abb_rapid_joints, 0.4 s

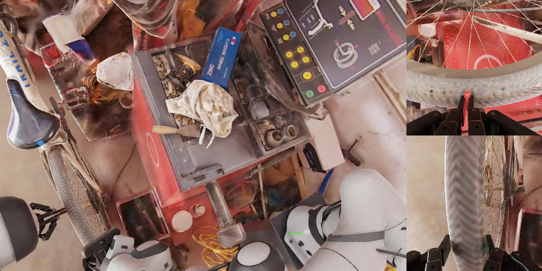R joints -84 -84 155 -85 12 184 77, 253 266 -234, 40 28 -87, 17 -96 -23, 52. L joints -8 65 23 -118 -94 98 8, 413 314 -155, 10 -87 -49, 99 4 14, 7. Camera 218 148 924, 21 -35 -91, -44 -87 23
T_ROB_R: MoveAbsJ [-83.9,-84.5,155.2,-85.0,12.1,183.9,77.1], vmax, fine, tool0;
T_ROB_R: g_MoveTo 51.6;
T_ROB_L: MoveAbsJ [-8.0,64.6,22.7,-118.2,-93.7,98.5,7.7], vmax, fine, tool0;
T_ROB_L: g_MoveTo 6.8;

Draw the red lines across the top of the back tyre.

T_ROB_R: MoveAbsJ [-84.5,-86.5,155.1,-82.4,12.3,184.6,77.7], vmax, fine, tool0;
T_ROB_R: g_MoveTo 10.6;
T_ROB_L: MoveAbsJ [-7.7,63.3,22.3,-119.3,-93.0,98.8,8.2], vmax, fine, tool0;
T_ROB_L: g_MoveTo 0.4;
